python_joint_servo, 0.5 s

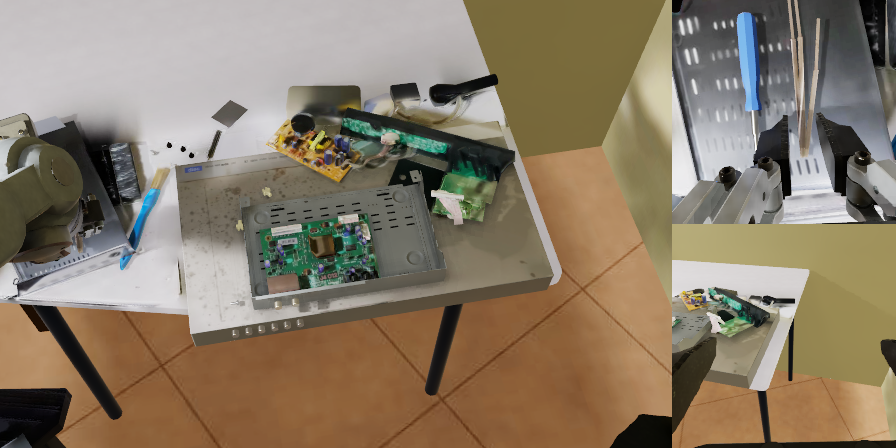R joints -100 63 72 133 40 -31 -26, 420 -332 227, 93 26 -27, 27 -96 0, 100. L joints -40 -53 106 -72 -149 22 -31, 669 339 19, 39 9 -92, 24 -97 0, 18. Camera 106 86 887, 53 -6 -85, -12 -99 0
right.servo_j([-1.747, 1.093, 1.265, 2.317, 0.697, -0.533, -0.460])
right.gripper.move(0.100)
left.servo_j([-0.694, -0.921, 1.855, -1.250, -2.606, 0.381, -0.549])
left.gripper.move(0.018)

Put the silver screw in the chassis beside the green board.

left.servo_j([-0.814, -0.831, 1.793, -1.371, -2.516, 0.544, -0.549])
